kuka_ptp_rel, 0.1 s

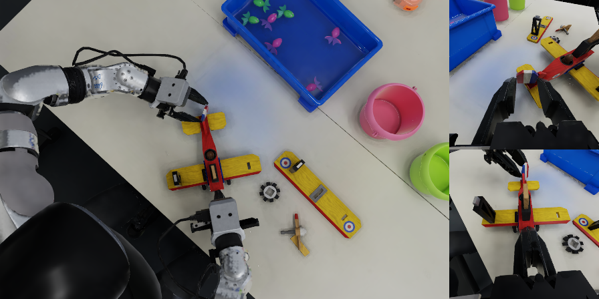R joints 5 -36 17 -45 14 46 23, 197 -53 78, 48 66 -58, 80 -60 -2, 0. L joints -53 62 -78 16 -57 -16 -30, 302 91 66, 33 -80 -50, -92 -38 0, 32. Camera 192 -68 905, 10 8 -99, 65 -76 0

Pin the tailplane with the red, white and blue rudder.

L: PTP_REL {A1 -0.15, A2 0.10, A3 0.11, A4 -0.04, A5 -0.11, A6 0.16, A7 -0.19}
L: GRIP(43.0)
